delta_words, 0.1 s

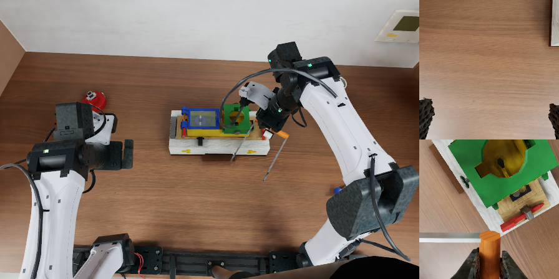R 160 624 371, -18 97 15, 52 -3 85, 14. L -235 632 276, 0 91 42, 100 0 -1, 89. Camera 836, 2 89 45, 100 -2 0

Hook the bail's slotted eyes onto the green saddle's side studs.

R right 18 down 7 away 23 tipnear 2 cw 15 close 14 L right 0 tipaway 0
